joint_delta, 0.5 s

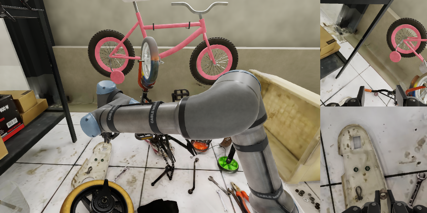R joints -39 -117 -81 -59 88 73, 570 142 180, 17 14 -97, -37 -91 -20, 14. L joints -69 -66 -75 -74 75 -29, 444 283 736, 84 4 -55, 38 -76 52, 48. Camera -127 -11 705, 88 -15 -45, -17 -99 0

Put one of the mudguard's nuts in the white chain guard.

R530338569602504422486
